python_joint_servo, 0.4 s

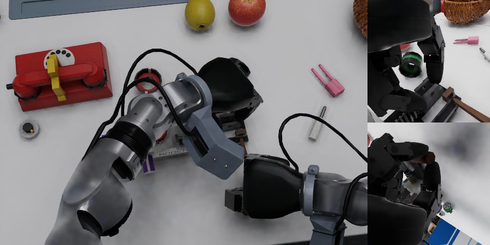R joints -36 -65 85 -14 -72 -1 -28, 193 -98 40, 40 2 -92, -12 99 -3, 15, tips 5 73 125, 4 95 121, -41 42 60. L joints -57 8 -51 56 45 -27 -2, 309 -68 55, -10 -5 -99, -29 96 -2, 25, tips 6 -67 119, 1 -107 125, -40 -49 61. Camera 54 30 776, 34 -3 -94, -8 -100 0
right.servo_j([-0.629, -1.134, 1.482, -0.243, -1.257, -0.011, -0.482])
right.gripper.move(0.015)
right.move_thumb(0.005, 0.073, 0.125)
right.move_index(0.004, 0.095, 0.121)
right.move_middle(-0.041, 0.042, 0.060)
left.servo_j([-0.991, 0.133, -0.894, 0.974, 0.790, -0.465, -0.031])
left.gripper.move(0.025)
left.move_thumb(0.006, -0.067, 0.119)
left.move_index(0.001, -0.107, 0.125)
left.move_middle(-0.040, -0.049, 0.061)

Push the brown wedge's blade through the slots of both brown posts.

right.gripper.move(0.000)
left.servo_j([-0.981, 0.147, -0.891, 0.964, 0.786, -0.465, -0.036])
left.gripper.move(0.010)
